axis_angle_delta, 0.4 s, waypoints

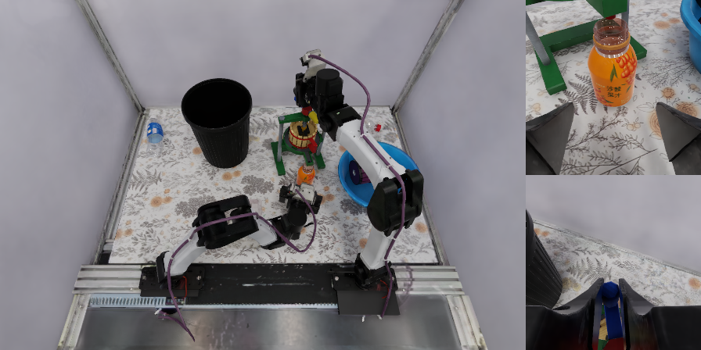R 521 -96 329, 91 36 -22, 37 -93 0, 18. L 292 -123 74, 96 -29 -4, -29 -96 -2, 86. Camera -177 8 961, 51 1 -86, 1 -100 -1

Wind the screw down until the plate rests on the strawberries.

right position: -0.3 -0.1 0.0; rotation: -0.07 1.00 0.02 0.6; gripper: 3.4
left position: -0.6 1.3 2.4; rotation: 0.69 0.22 -0.69 0.4; gripper: 8.6
